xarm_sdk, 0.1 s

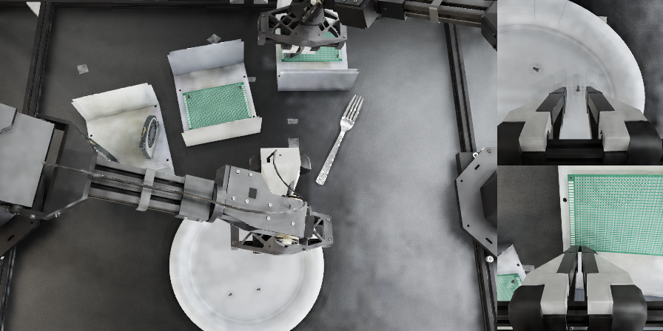R 295 -75 28, 10 14 -99, 3 -99 -14, 3. L -61 -44 29, 1 1 -100, 4 -100 -1, 19. Camera -161 11 788, 29 -1 -96, 0 -100 1
right.set_servo_cartesian([295.3, -74.8, 28.1, -172.2, -5.7, 0.9])
right.set_gripper_position(41)
left.set_servo_cartesian([-61.4, -43.9, 28.9, -179.5, -0.8, 2.2])
left.set_gripper_position(256)

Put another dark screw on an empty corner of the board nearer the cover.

right.set_servo_cartesian([298.3, -72.1, 33.0, -171.3, -6.2, 0.8])
right.set_gripper_position(0)
left.set_servo_cartesian([-68.5, -43.8, 30.9, -179.8, -0.6, 1.9])
left.set_gripper_position(259)
